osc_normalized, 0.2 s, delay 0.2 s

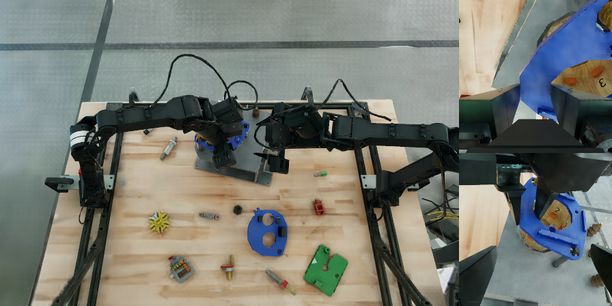R 107 -58 238, 27 77 -58, 94 -10 32, 79. L 121 36 170, 10 -36 -93, 96 27 0, 32. Camera -310 19 1023, 43 1 -90, 0 -100 -1

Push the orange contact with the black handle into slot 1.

[0.000, 0.000, 0.000, 0.000, 0.000, 0.000, -0.99, -0.004, -0.002, -0.027, 0.000, 0.000, 0.000, 1.00]
